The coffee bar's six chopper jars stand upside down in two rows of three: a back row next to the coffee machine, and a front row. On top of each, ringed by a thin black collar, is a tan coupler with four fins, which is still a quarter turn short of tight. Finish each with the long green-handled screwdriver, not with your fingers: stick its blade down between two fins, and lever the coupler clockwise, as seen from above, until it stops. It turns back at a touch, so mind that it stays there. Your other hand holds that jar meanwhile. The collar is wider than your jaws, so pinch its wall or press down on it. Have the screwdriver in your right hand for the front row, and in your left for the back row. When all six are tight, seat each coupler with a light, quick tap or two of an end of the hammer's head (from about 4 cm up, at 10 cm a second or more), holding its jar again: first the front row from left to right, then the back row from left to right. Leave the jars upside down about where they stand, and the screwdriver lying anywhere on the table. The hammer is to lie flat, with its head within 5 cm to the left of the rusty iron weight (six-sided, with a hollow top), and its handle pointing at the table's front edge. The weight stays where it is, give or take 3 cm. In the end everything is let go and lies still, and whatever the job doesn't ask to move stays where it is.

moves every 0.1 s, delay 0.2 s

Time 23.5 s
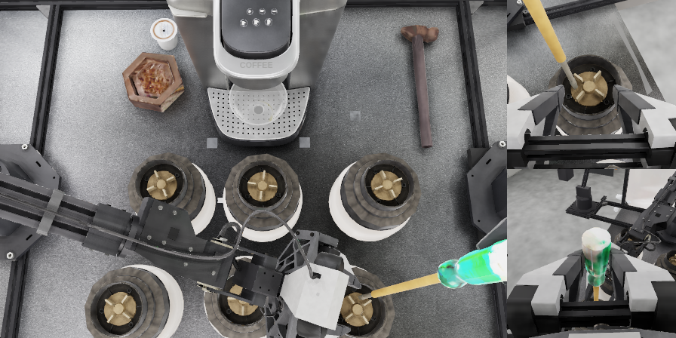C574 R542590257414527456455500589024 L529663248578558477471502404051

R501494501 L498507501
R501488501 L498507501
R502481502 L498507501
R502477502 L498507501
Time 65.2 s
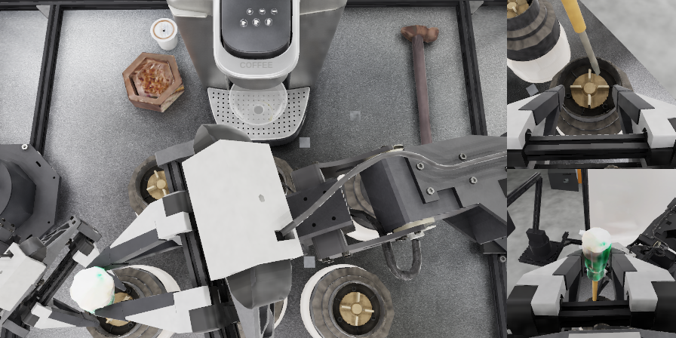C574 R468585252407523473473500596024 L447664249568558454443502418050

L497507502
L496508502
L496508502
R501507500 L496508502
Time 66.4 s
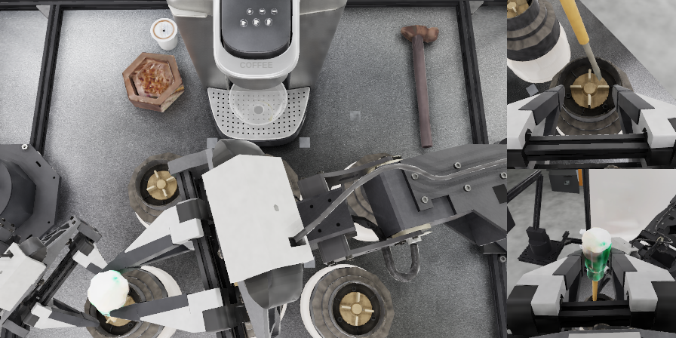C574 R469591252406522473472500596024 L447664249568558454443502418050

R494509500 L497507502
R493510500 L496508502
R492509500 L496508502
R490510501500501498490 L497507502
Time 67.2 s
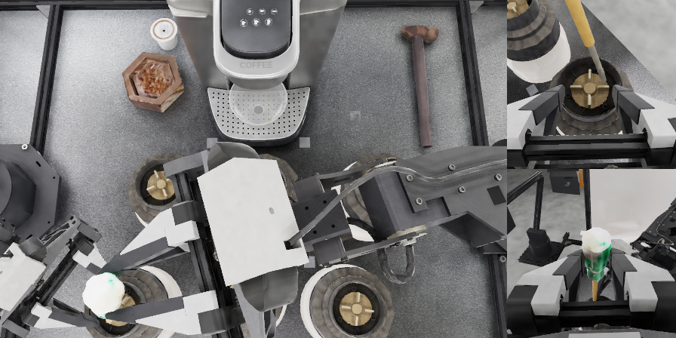C574 R468590252406521473472500596024 L447664249568558454443502418050

R490512504501501497490 L497507502
R492512504 L497507502
R493512504 L496508502
R493513505 L496508502
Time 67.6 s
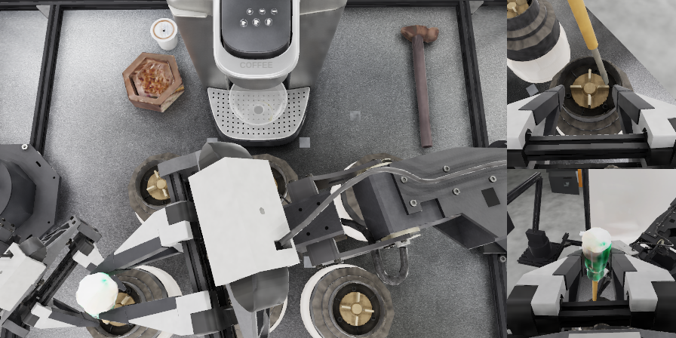C574 R467590252406521473473500596024 L447664249568558454443502418050

R493513504 L497507502
R493512504 L497507502
R495510503 L496508503
R496508502 L496508503
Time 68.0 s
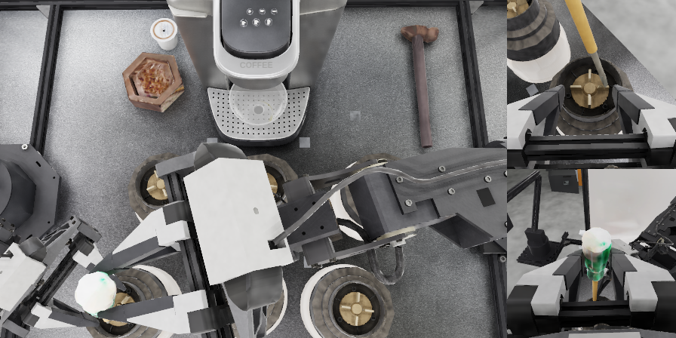C574 R467591252406522473473501596024 L447664249568558454443502418050

R497508502 L497507502
R498508501 L497507502
R499508501 L496508502
R499507501 L497507502
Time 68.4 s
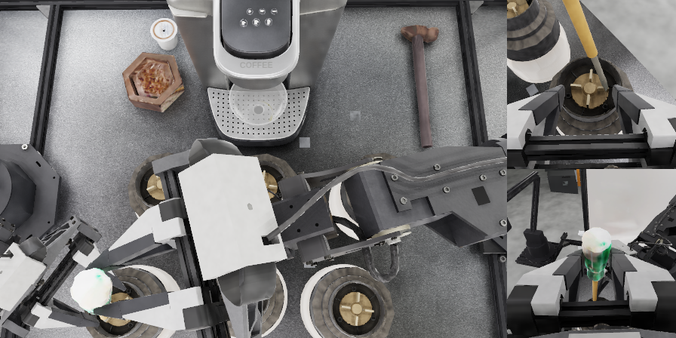C574 R466591253406522474473501596024 L447664249568558454443502418050

R499507501 L497507502
R499506501 L497507502
R500504500 L496508502
R502497497 L496508502
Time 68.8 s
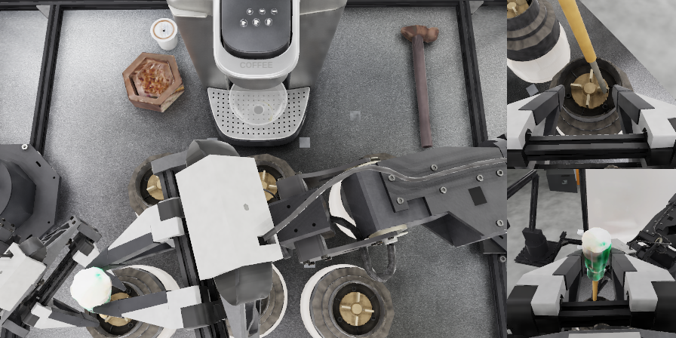C574 R465592253406523474474500596024 L447664249568558454443502418050

R502497498 L497507502
R502497498 L497507502
R502497498 L496508503
R502497498 L496508503
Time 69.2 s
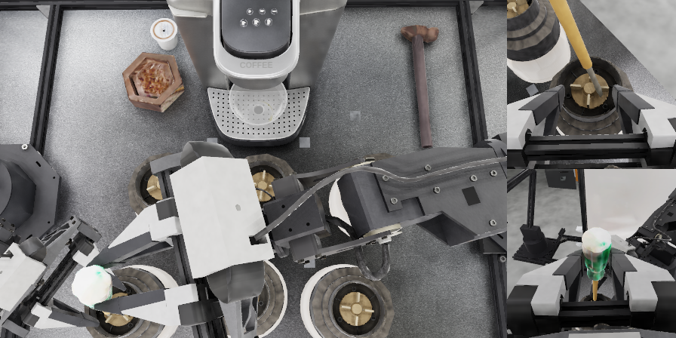C574 R465593253406524475474500597024 L447664249568558454443502418050

R501497499 L497507502
R501498499 L497507502
R501498499 L497507502
R501498499 L496508502
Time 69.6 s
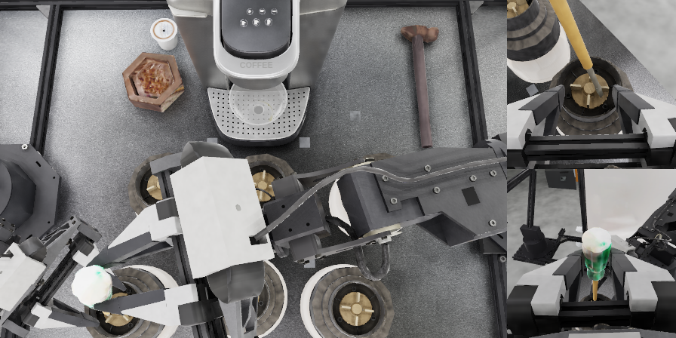C574 R465593253406524475474500597024 L447664249568558454443502418050

R501498499 L496508502
R502492500 L497507502
R504487501 L497507502
R505481501 L496508503
R505476501 L497507502
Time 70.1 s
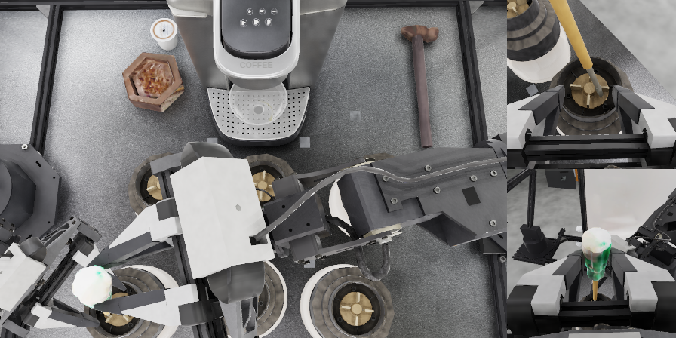C574 R465593253406524474474500596024 L447664249568558454443502418050

R508472497499499503490 L497507502
R511471492498498504490 L496508502
R510474493498498504490 L497507502
R508476495498499504490 L497507502
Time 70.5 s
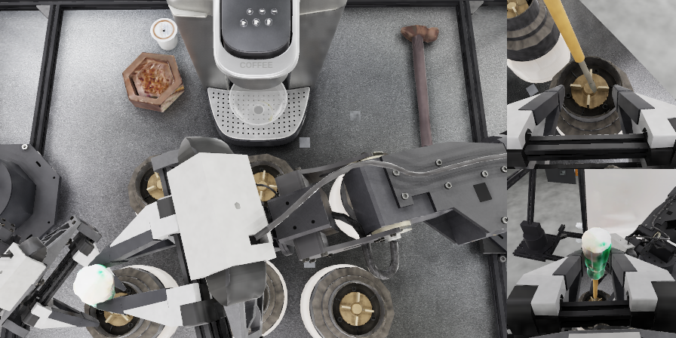C574 R467591253407527474473500596024 L447664249568558454443502418050

R505479499499500504490 L497507502
R504481500499500504490 L497507502
R504481500498500504490 L497507502
R504481500498500504490 L497507502
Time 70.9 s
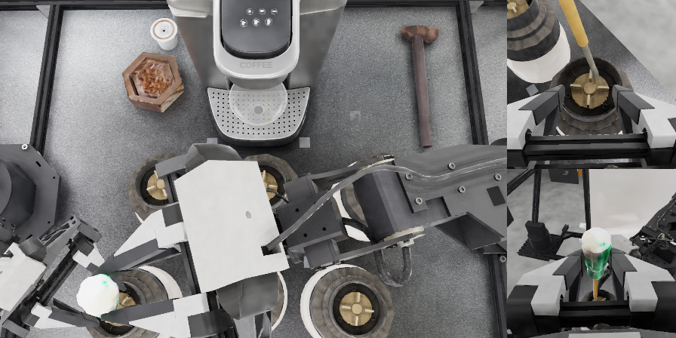C574 R468590252407527473472500596024 L447664249568558454443502418050

R503484500498500503490 L496508503
R502490499 L497507502
R501497499 L497507502
L497507502
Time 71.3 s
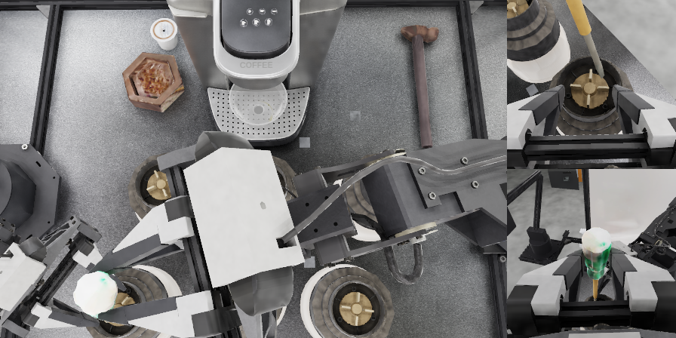C574 R469586252407524473473500596024 L447664249568558454443502418050

L497507502
L497507502
L497507502
R503505502 L497507502
R507509503 L497507502
R507516503 L496508502
R503522502 L497507502
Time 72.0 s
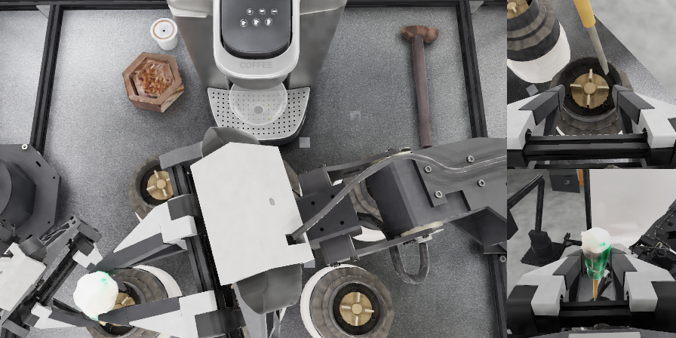C574 R470585252406522473472501596024 L447664249568558454443502418050

R500523502 L497507502
R499521502 L497507502
R499515502 L496508502
R499509502 L496508502
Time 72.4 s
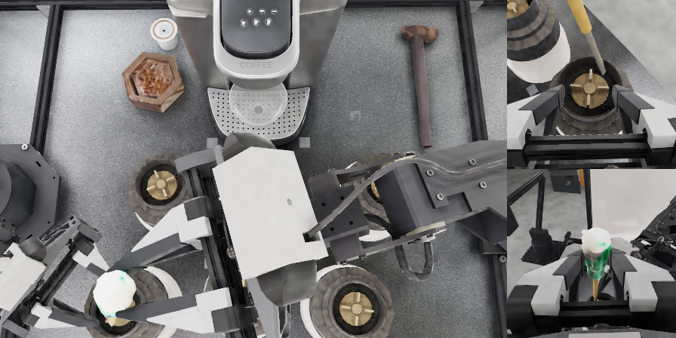C574 R471589252406522473472502596024 L447664249568558454443502418050

R496509502 L497507502
R492509502 L497507502
R490509503502501499490 L497507502
R489510504 L496508502
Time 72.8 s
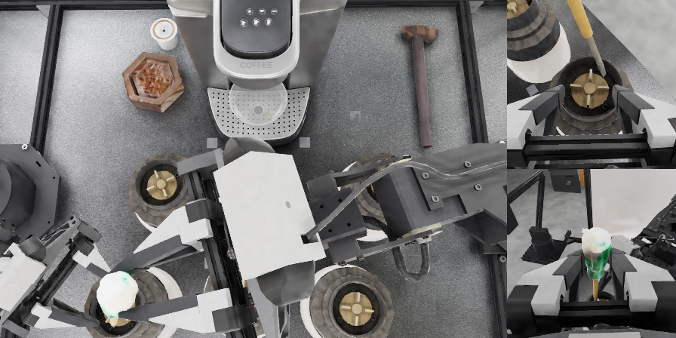C574 R471590252406522472472502596024 L447664249568558454443502418050

R488511506502502498490 L497507502
R487511507501502498490 L497507502
R488511508501502498490 L496508502
R488512509501502498490 L497507502
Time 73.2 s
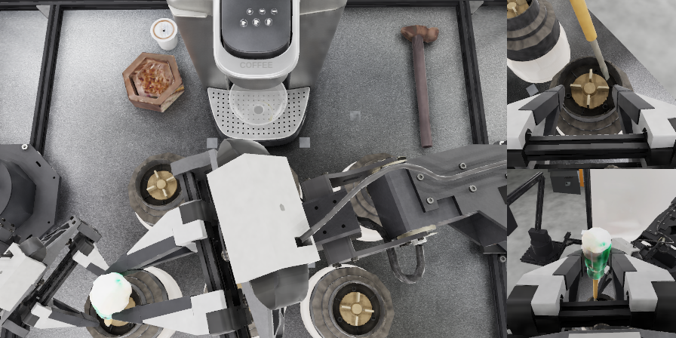C574 R470589252406521473472501596024 L447664249568558454443502418050

R489512508501502498490 L497507502
R490510508501502498490 L497507502
R492510507 L497507502
R493511506 L496508502
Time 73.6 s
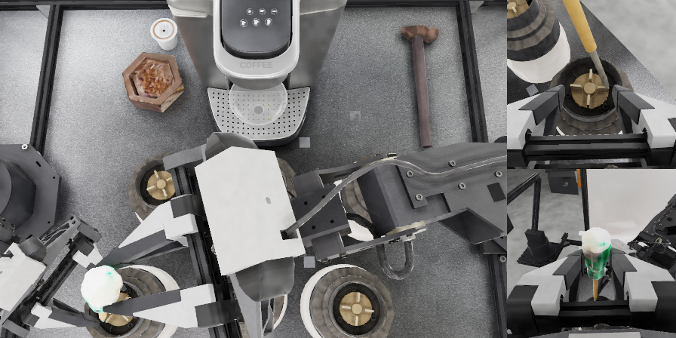C574 R468589253406521474473501596024 L447664249568558454443502418050

R493511505 L497507502
R493512505 L496508502
R493512505502501498490 L497507502
R495509504 L497507502
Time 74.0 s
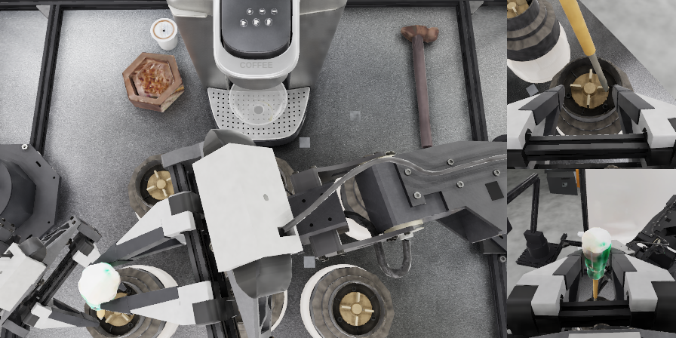C574 R467590253406521474474501597024 L447664249568558454443502418050

R497505502 L497507502
R499503501 L497507502
L497507502
L497507502
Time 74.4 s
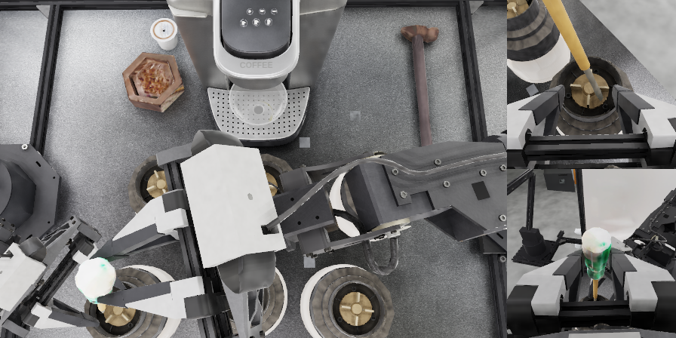C574 R466592255406523475475500597024 L447664249568558454443502418050

L497507502
L497507502
R502494500 L497507502
R504488500 L496508502
R505481501 L497507502
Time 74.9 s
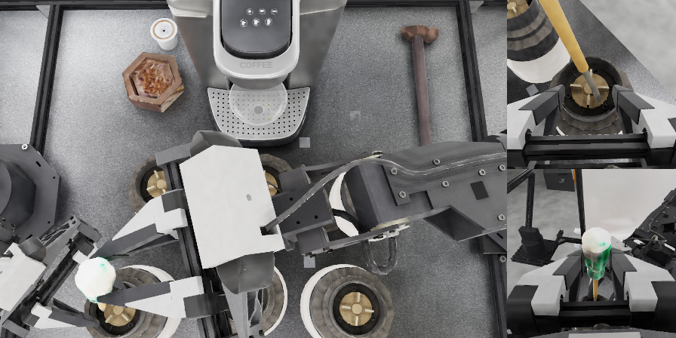C574 R466592255406523475475500597024 L447664249568558454443502418050

R506478501 L497507502
R507483498 L497507502
R508489494499499501490 L497507502
R509490492 L497507502
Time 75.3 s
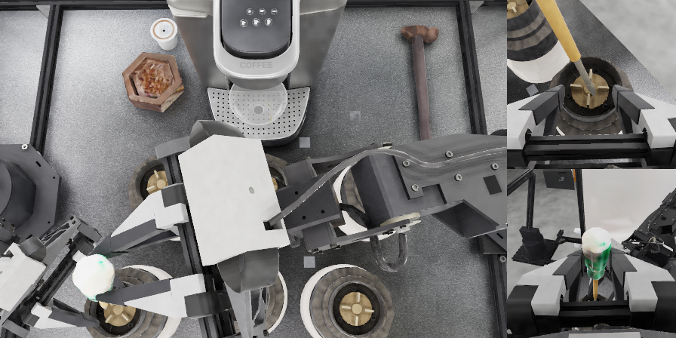C574 R467588255406524476475500597024 L447664249568558454443502418050

R510490490499497501490 L497507502
R511490488499497501490 L497507502
R512490489499497501490 L497507502
R510490491 L497507502
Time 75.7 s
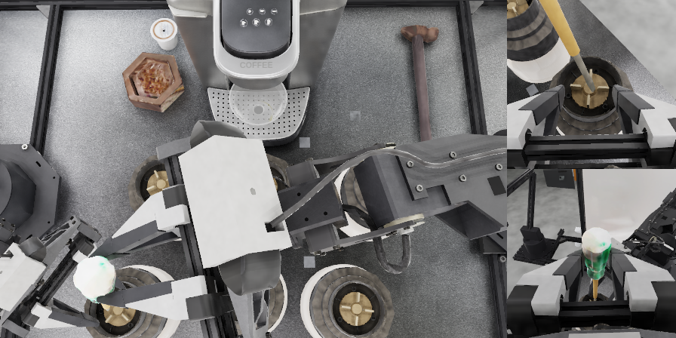C574 R468588254407525475474500597024 L447664249568558454443502418050

R509491494 L497507502
R507491496 L497507502
R507491496 L497507502
R507492496 L497507502
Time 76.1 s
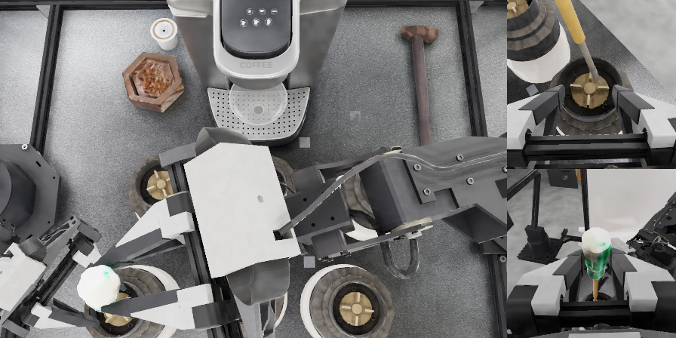C574 R469588253407525474473501596024 L447664249568558454443502418050

R507492496 L497507502
R506494497 L497507502
R504497497 L496508502
L497507502
R500502500 L497507502
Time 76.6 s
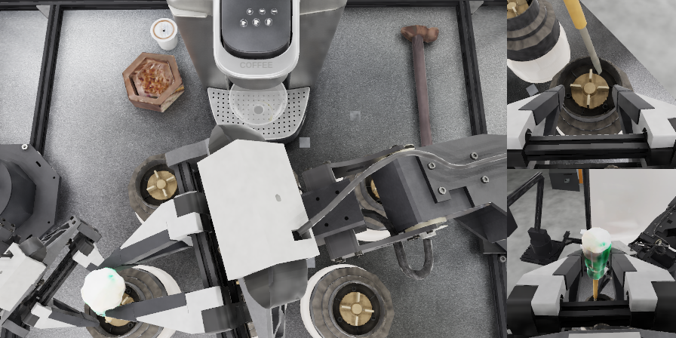C574 R470585252407523473472501596024 L447664249568558454443502418050

L497507502
L497507502
L497507502
L497507502
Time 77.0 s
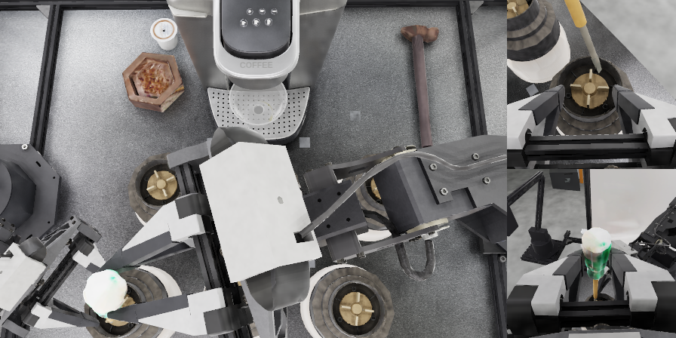C574 R470586252407524473472501596024 L447664249568558454443502418050

R500504500 L497507502
R501509501 L497507502
R501512501 L496508502
R500514501 L497507502
R499513501 L496508502
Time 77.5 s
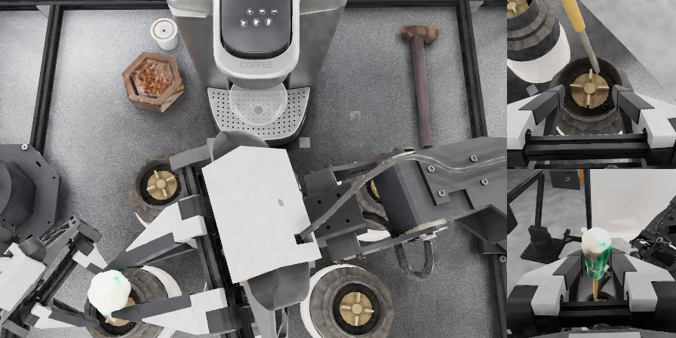C574 R471588252407524473472501596024 L447664249568558454443502418050

R499512501 L497507502
R499506501 L497507502
R500501501 L496508502
R496500501500501501490 L496508502
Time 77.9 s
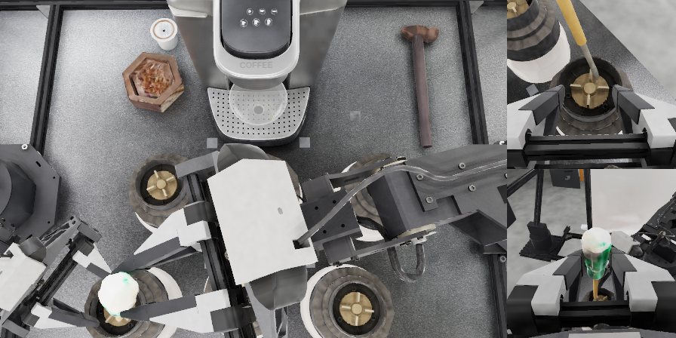C574 R471592252407524473472501596024 L447664249568558454443502418050

R493500501 L497507502
R493501500 L497507502
R492501501 L497507502
R491502502 L497507502
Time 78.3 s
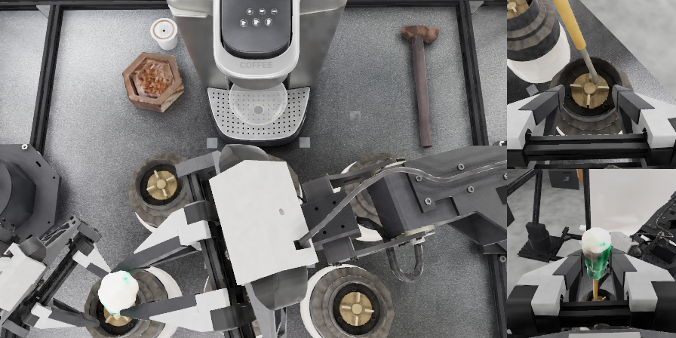C574 R471592252407523473472500596024 L447664249568558454443502418050

R490503503 L497507502
R489502504500502500490 L497507502
R489503505 L497507502
R489502506 L497507502
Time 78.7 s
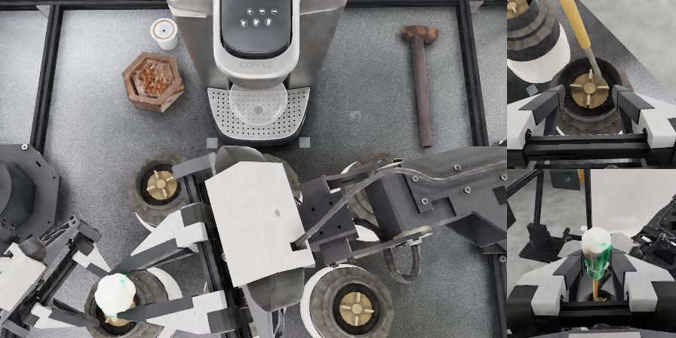C574 R470592252407523473472500596024 L447664249568558454443502418050

R491503505 L497507502
R492503506 L497507502
R492503505 L497507502
R492504505 L497507502
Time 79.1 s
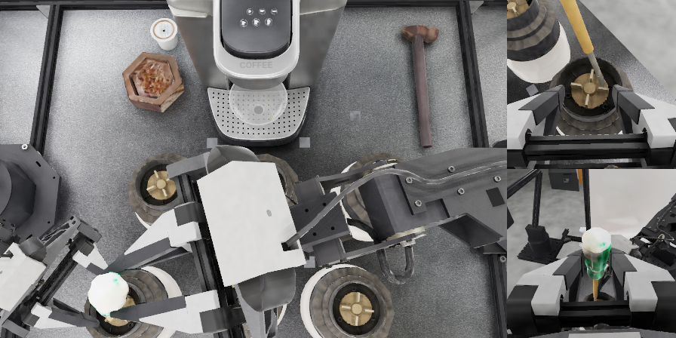C574 R469592252406523473472500596024 L447664249568558454443502418050

R493503505 L497507502
R493503504 L497507502
R494502505 L497507502
R496501504 L497507502
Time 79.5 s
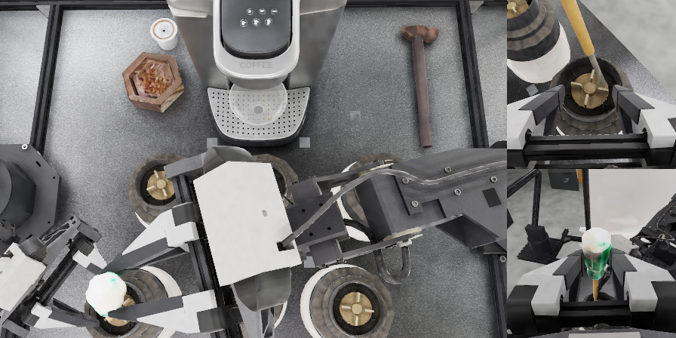C574 R468592252406523473473500596024 L447664249568558454443502418050

R499499502 L497507502
L497507502
L497507502
L497507502
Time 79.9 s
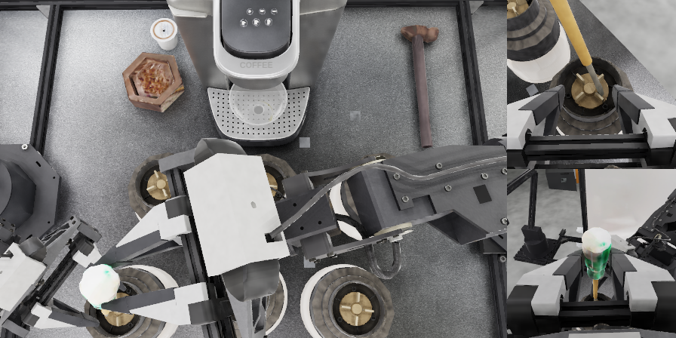C574 R467592253406523474474500596024 L447664249568558454443502418050

L497507502
L497507502
L497507502
L497507502
L496508502
L497507502
L497507502
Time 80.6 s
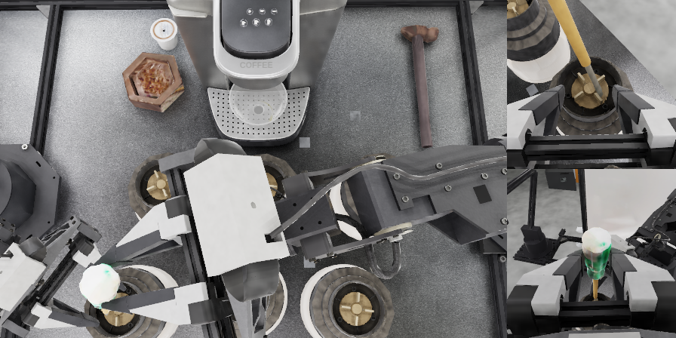C574 R467593253406523474474500596024 L447664249568558454443502418050

L497507502
L497507502
R498500503 L497507502
R497500505500501500490 L497507502
